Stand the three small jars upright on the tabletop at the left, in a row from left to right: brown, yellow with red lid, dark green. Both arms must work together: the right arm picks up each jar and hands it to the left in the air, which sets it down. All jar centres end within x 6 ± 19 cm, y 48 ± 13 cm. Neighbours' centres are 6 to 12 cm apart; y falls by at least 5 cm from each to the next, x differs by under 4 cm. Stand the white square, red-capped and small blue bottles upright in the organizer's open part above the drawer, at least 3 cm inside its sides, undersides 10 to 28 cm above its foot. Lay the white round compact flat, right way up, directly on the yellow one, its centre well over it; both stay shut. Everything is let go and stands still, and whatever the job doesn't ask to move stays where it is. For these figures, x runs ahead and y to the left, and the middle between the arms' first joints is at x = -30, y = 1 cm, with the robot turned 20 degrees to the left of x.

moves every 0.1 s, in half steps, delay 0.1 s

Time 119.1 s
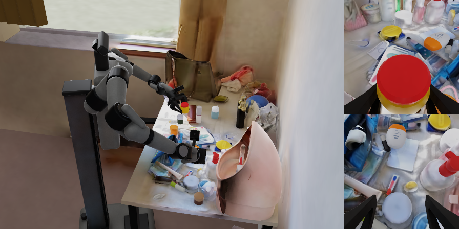C534 R522783578510570570599498488060e449692528 L514792686560540431424501435050e408732733

R492510473 L492510527500490502490
R492510473502504502500 L494508527500490500490
R492510471 L492508529500492500490
R492510469499504504500 L492510529500490502490
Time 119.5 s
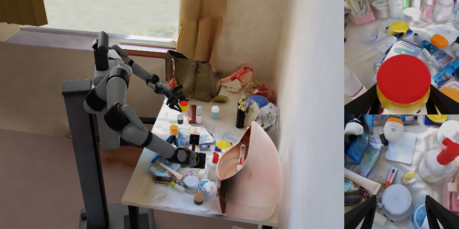C534 R522785573512570570599498485060e449692527 L514793692564540435428501430050e409726735

R494508471 L494510529500490502490
R494506475502502502500 L492510525500492500490
R492508473502504502500 L492512529500490502490
R492510471 L498506530500490500490
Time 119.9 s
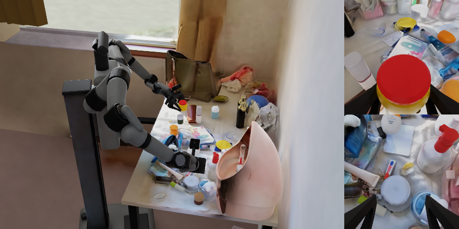C534 R521787567514571569598499482060e448693527 L512796697568541439433500426050e413720736

R494510471502504500500 L501500533500490498490
R494508471 L502500531500490498490
R494508473500504502500 L498506528500492500490
R494508473 L500504528500490498490
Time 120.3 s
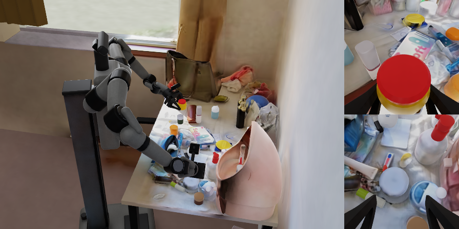C534 R521788562516570569598499479060e448694527 L511797701571541443437500422050e415717737

R494508473502504502500 L500506530498490498490
R494510471 L498508528498490500490
R492510471502502502500 L498508530498490500490
R496508475500502500500 L495510523498490500490
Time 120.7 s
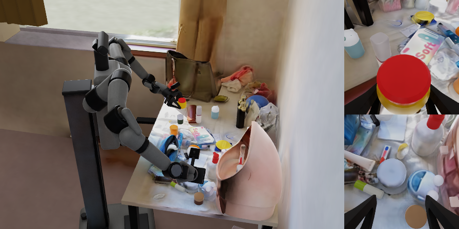C534 R521790555518571569597499476060e448695527 L511798708575542448443501418050e415717737

R493508477502502502505 L498512526498490498490
R494508473502504502505 L500514524498492498490
R494508473 L497520524498492500490
R494510475502502500500 L495520521498492500490
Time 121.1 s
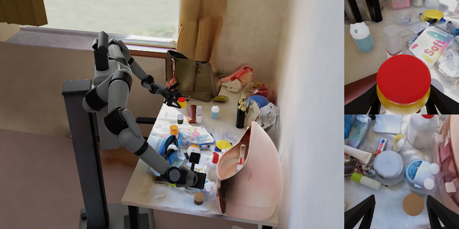C534 R521791550520571568596499473064e449696526 L512800713578541453448501414050e413720736

R496508475502502502500 L493520517498494502490
R494510475500504502500 L494526513
R495510479 L497528508500498500490
R495512477502502500500 L495532507
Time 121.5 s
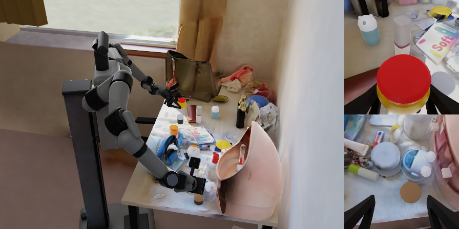C534 R521793544522571567595499470064e449697526 L512804716580541456452501412050e409725735

R497512477502504500500 L492532503
R494512483 L497526508498498500490
R495508491 L501512504
R497508493502500502500 L502512500
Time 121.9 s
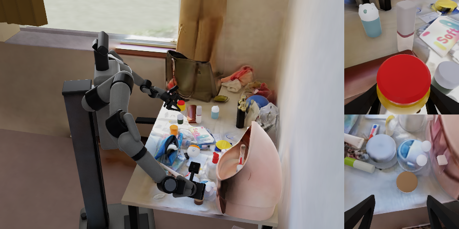C534 R521795539524571566595498467064e450699526 L511809718581541458453500411050e404735732

R497510493 L496518497
R497512493502502502500 L496520497
R497512493 L498518498
R497512493 L500516498
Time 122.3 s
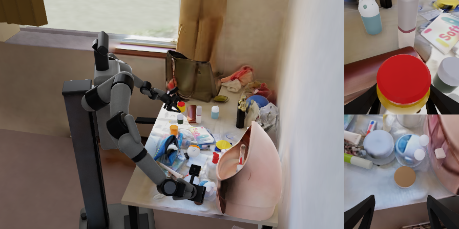C534 R521796536525571566594499466064e450700526 L511812718581540458454500411050e403739730

R499510496502500500500 L501514496
R496508497 L499514496
R498508500 L497514495
R498508498502500500500 L496514497
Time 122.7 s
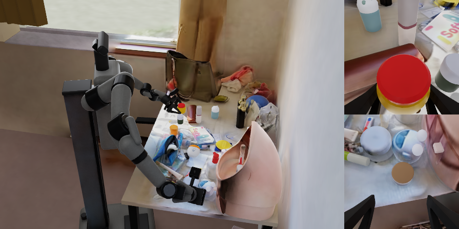C534 R522798534526571565594499465064e451702526 L511814718581540458454501411050e402742729

R496508499 L498512498
R495508503 L498512498
R499508508 L498510498
R501508510 L497512495
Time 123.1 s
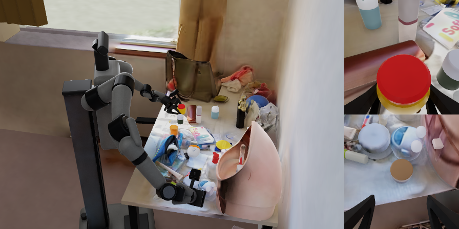C534 R522799533526571565593499464064e451704526 L511816718581540458454501411050e402744728

R501510510 L497512495
R499510508 L497512495
R499510508 L499510496
R499510506502500502500 L499510496
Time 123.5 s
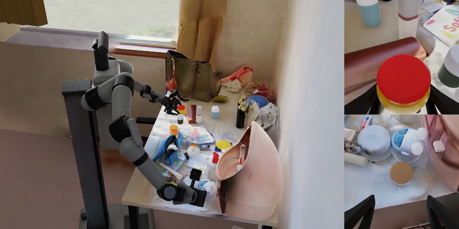C534 R522801535526570566593499464064e452705526 L511818718581540458454500411050e403746727

R499508506 L499508496
R497506504 L496506497
R497504504 L497504495
R496504501 L497502495
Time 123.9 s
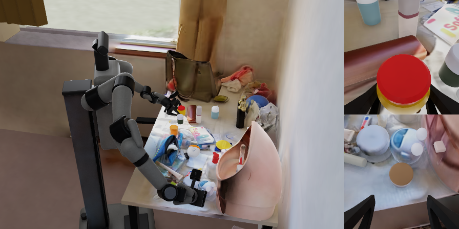C534 R523801536526570566593499464064e452706526 L511819718581540458454500411050e403747726

R496504501 L497502495
R496504501 L497502495
R497502504 L497502495
L498504498
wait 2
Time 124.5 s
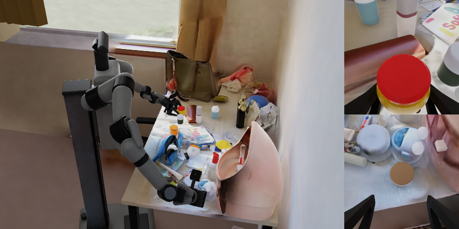C534 R522802536526570566593499464064e452706526 L511819718581540457453500412050e403747726

hold
hold
R503508508 L502500502
R508516515 L500504500
R510518518 L500504500
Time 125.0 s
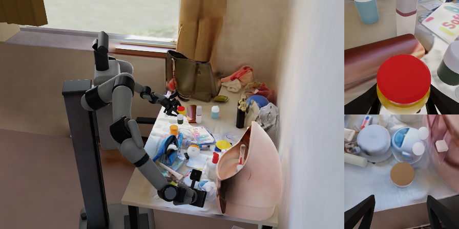C534 R523802537525570567593500464064e453706527 L511819718581541457453500412050e403747726

R510520516 L500504500500498500519
R510520514 L500500500500500500519
R510522516 L500500500500500500515
R510522518
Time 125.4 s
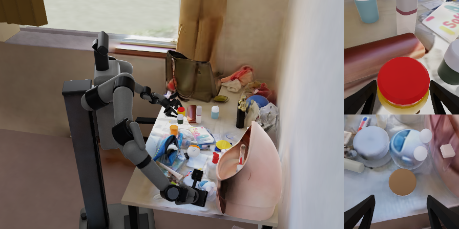C534 R524806540525570567594500465064e454709527 L511820718581541457453500412066e403747725

R506518511
R508518511
R510518512 L498500502
R510522516
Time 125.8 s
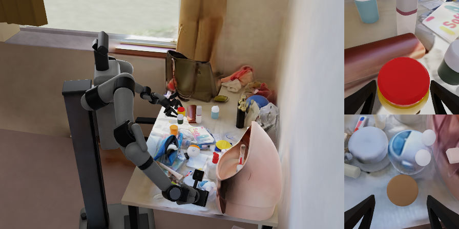C534 R525809544525570567594500465064e455711528 L511820718581540457453500412067e403747725

R506518513
R506518511 L496490501
R509516509 L495480503
R505512505498502498492 L493474503
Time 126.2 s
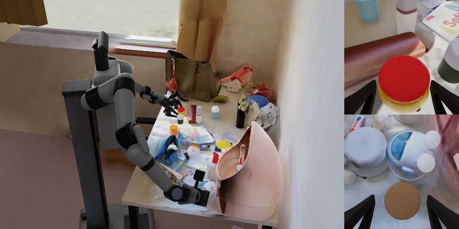C534 R527813547525570567594500465064e457714529 L510820718580541457453500412067e403746726

R502506500498502498492 L495466503
R501502496498500500484 L492468503
R501500496498500500484 L492472503
R501500494498500500484 L490474501
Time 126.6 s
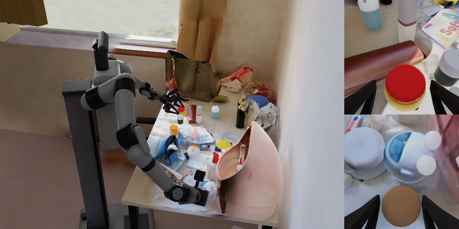C534 R527814548526570567593500464048e457715529 L509813719581541457453500412067e403739730

R501500496498500500484 L492472501
R501500496498500500492 L492472499
R501500496498500500492 L492480497
R498500498498500500492 L498486486502506502500
